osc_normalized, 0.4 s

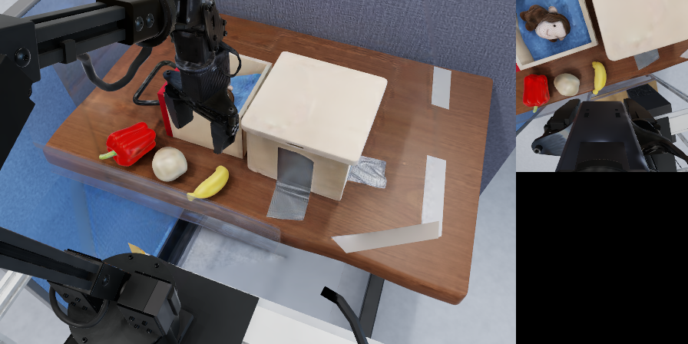R 199 25 133, -3 -1 -100, -24 -97 1, 55. Camera -81 -176 520, 53 25 -81, 43 -90 0

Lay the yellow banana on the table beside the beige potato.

[0.008, -0.007, 0.004, 0.001, -0.004, 0.000, -1.00]
